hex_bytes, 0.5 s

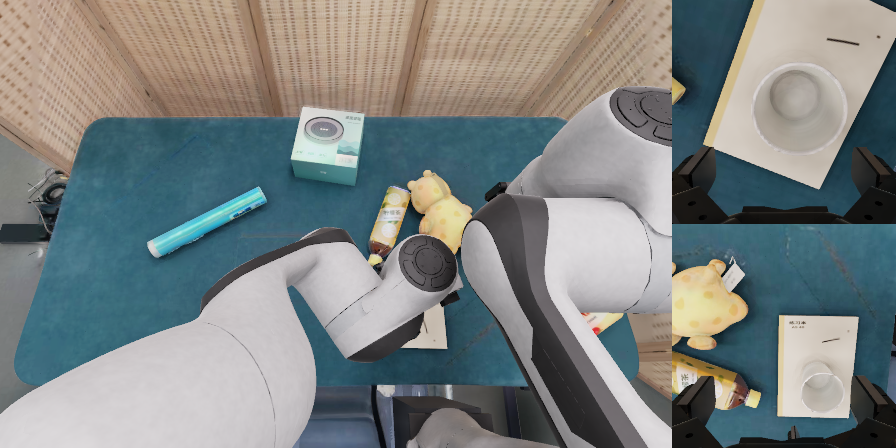R 244 548 175, 1 100 0, 1 0 -100, 85. L 106 726 113, 1 100 1, 36 1 -93, 85. Camera 855, 0 93 37, 100 0 0

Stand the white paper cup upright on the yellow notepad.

8008008008008008000038087F97FC800800800000
